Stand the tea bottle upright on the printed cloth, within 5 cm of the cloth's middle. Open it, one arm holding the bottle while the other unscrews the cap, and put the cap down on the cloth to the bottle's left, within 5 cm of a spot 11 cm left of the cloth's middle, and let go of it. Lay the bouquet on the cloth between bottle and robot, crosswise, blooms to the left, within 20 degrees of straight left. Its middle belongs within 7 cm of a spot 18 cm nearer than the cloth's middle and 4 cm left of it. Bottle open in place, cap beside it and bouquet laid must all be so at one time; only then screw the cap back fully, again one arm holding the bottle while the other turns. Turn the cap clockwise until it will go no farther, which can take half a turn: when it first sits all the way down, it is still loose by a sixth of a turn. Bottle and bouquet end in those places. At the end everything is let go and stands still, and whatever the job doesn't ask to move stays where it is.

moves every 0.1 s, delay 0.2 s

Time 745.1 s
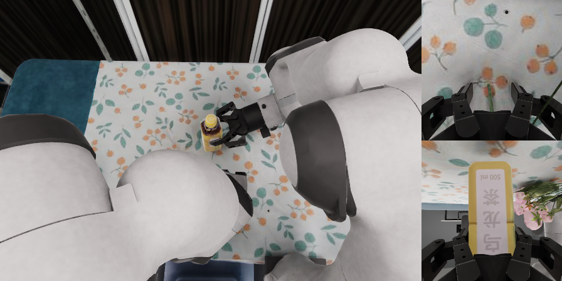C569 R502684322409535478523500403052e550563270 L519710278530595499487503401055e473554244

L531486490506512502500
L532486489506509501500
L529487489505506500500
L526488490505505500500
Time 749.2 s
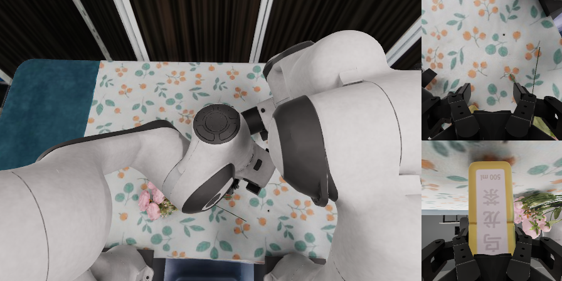C569 R503691322410536476525499403052e548567274 L522669289520598502451512414061e434545225

R496501502 L479476534499506505505
R496501502 L475475538500506507505
R496501502 L481480531500505505500
R496502502 L481482535499506506500
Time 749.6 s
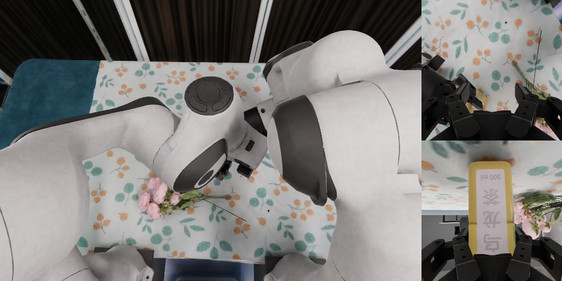C569 R503692321410536476525499403052e548567274 L517663296516599502448510415065e432545223

R497502501 L481485538499507507500
R499502501 L478486544499507508500
R501502501 L479496550499507509500
R502502501 L482506550498506509500
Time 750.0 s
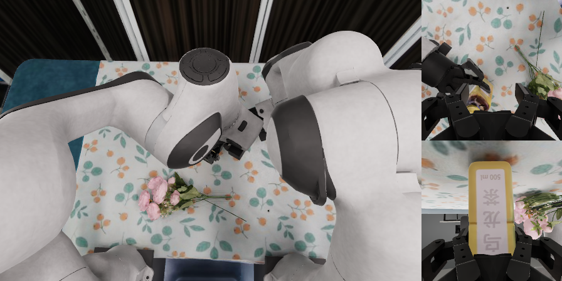C569 R502692322409535477524500403052e548567274 L511658305511599502445508417066e432545224

R502502501 L486514547497506509500
R502502501 L491517538497505508500
R502502500 L495520529497505506500
R501502500 L498520521497504505500
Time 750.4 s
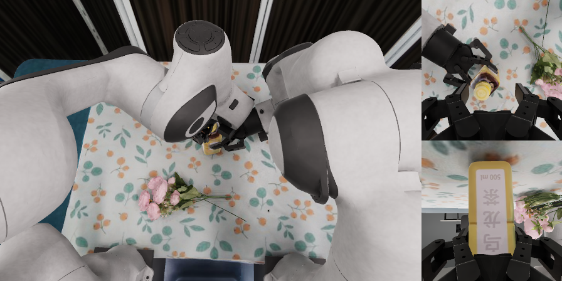C569 R502692322409534478524500403052e549568275 L505657315505600503442505418066e435545227

R501502500 L499519516498504503500
R501502500 L499517515499504502500
R501502500 L500515515499504501500
R501502500 L499512515499503501500
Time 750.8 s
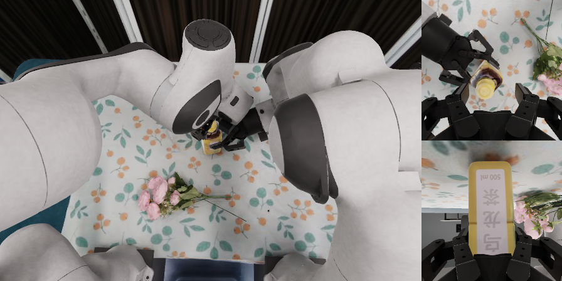C569 R502692322409534478524500403052e549568275 L504662318501600501441501419066e440545232

R501502500 L499512515500503501500
R501502500 L500513514
R501502500 L500512514
R501502500 L500512513500503501500
